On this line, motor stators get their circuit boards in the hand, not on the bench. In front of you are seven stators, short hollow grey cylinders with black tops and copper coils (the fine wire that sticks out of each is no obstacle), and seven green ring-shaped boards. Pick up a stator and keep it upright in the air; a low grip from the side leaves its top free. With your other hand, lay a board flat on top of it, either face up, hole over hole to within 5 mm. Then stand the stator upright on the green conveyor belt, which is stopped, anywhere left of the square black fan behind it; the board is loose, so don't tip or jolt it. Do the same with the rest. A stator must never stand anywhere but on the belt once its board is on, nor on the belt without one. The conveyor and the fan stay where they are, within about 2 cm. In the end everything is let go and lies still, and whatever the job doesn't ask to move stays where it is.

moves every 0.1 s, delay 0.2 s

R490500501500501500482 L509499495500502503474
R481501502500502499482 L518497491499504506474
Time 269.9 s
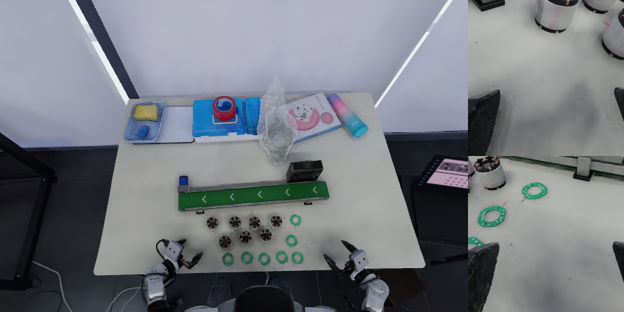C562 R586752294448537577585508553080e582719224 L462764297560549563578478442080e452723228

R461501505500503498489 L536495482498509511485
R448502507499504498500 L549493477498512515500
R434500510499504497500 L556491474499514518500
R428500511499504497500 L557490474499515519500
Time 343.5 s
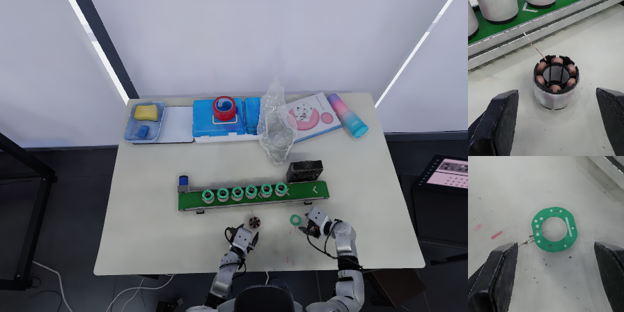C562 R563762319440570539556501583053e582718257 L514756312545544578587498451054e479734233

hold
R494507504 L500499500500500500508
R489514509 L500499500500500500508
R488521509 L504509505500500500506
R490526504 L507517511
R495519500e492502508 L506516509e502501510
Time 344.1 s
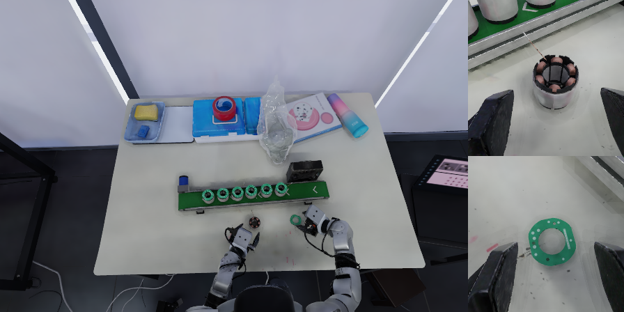C562 R560763322439569540556501583053e581719259 L514756312545544578587498451061e479734233

R498511498 L506517511
R500505498e499500501 L504510508e498500510
R499503499 L507515512
R499503499e499500501 L504510508e498500511
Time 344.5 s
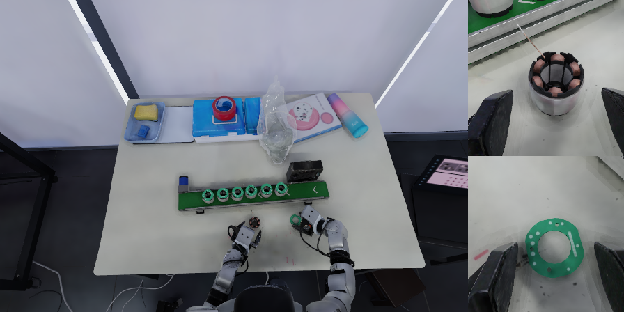C562 R559768323440570539556502583053e578719262 L516761315544544578587499451061e480734236

R499502499 L506512510
R498502499e499500501 L503507506e497500509
R499502499 L505510509
L504507506
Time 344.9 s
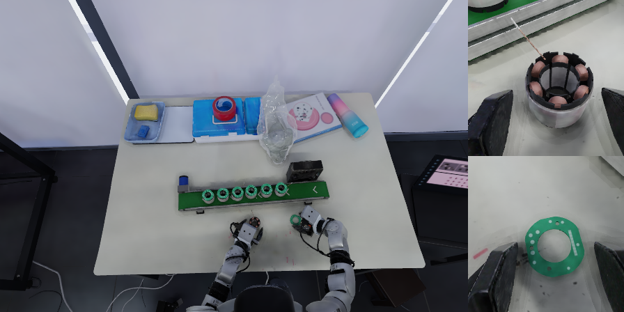C562 R559768322440570539556501583053e578719262 L518764318544545578587499451061e480734240

L502504504
hold
L500499502
L500499502
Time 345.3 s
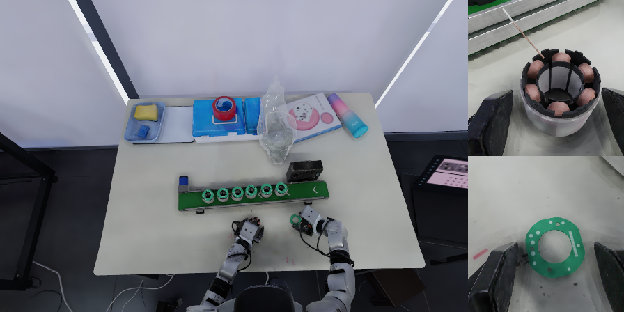C562 R559768322440570539555501583053e578719262 L519767320544545578587499451061e481734243

L500499502
hold
hold
hold
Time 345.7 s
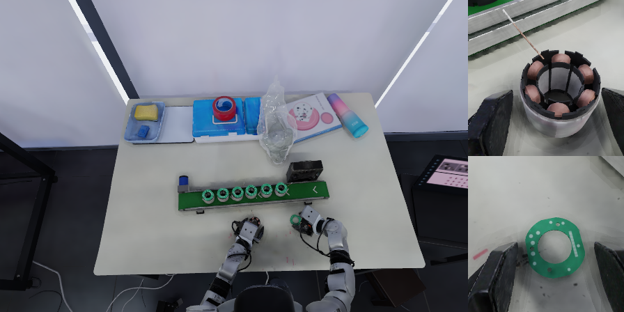C562 R559768322440570539555501583053e578719262 L519767320544545578587499451061e481734243

hold
R500500500499500500478 L500500500500499500471
R500500500499500500478 L500500500500499500471
R500500499499500500487 L500500500500500500482
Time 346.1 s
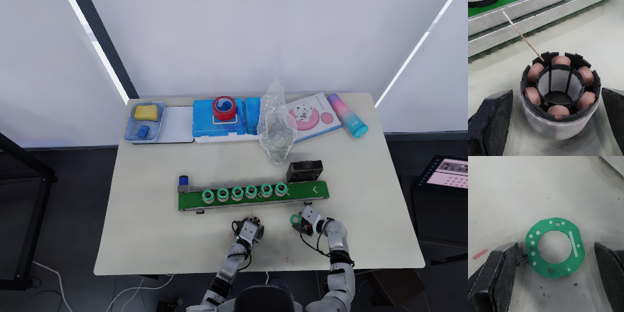C562 R559768323440570539556501583049e578719262 L519767320544545578587499451056e481734244

R500500499500500500492 L499500500500500500490
R500500499500500500492 L500500500500500500489
R500500499500500500492 L499500500500500500489
R501490499 L499490499
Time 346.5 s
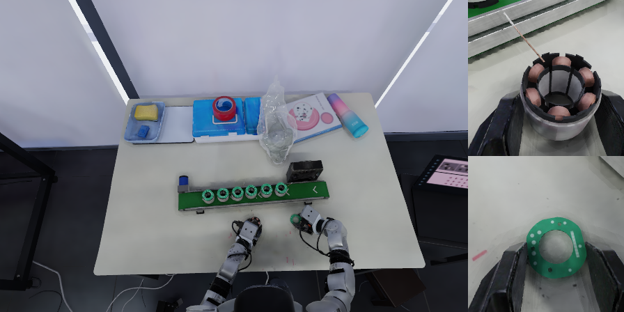C562 R559768323440570539556501583040e578719262 L519767320544544578587499451044e481734244

R501479499 L499480499
R484466497501498500490 L494461499
R466455499503497501490 L490446500502502499490
R446455496503494501490 L470459500501505499490
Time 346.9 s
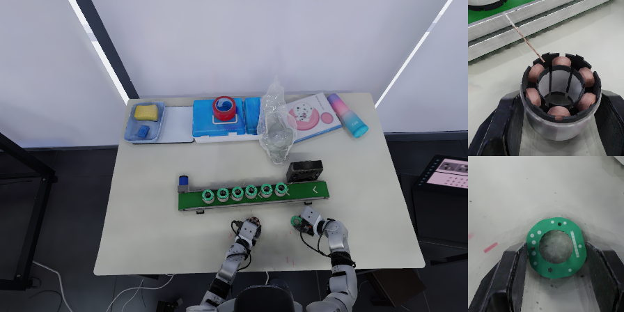C562 R559766321441572536555503583040e579719260 L518764320543546578588499452044e479734243

R437459493503494500490 L453479500501508499490
R430464489502493500490 L455493502501507499490
R429464489502493500490 L467494503502506497490
R435467489501494500490 L485492504502503497490
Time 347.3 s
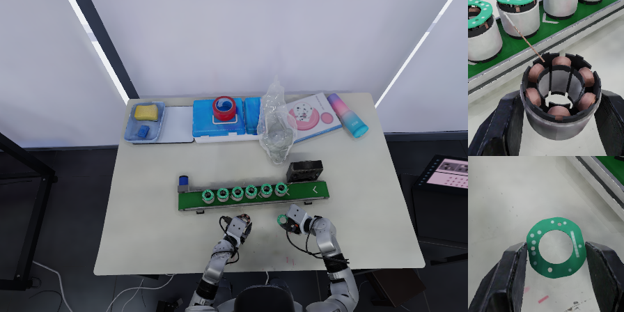C562 R541753318438571534549502587040e578720259 L507754319548547574584499446044e472733242

R441472489500494499490 L490496503
R457480492500496499490 L496497502
R470486494501497498490 L498497502
R486493498 L498497502
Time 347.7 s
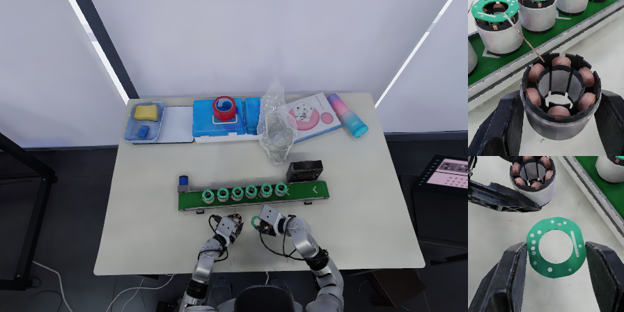C562 R517742313434570528541503591040e570721267 L502753320552545573582498443044e467732242

R493494501 L498497502
R499496503 L498497502
R498495504 L499498501
R498495504503500501490
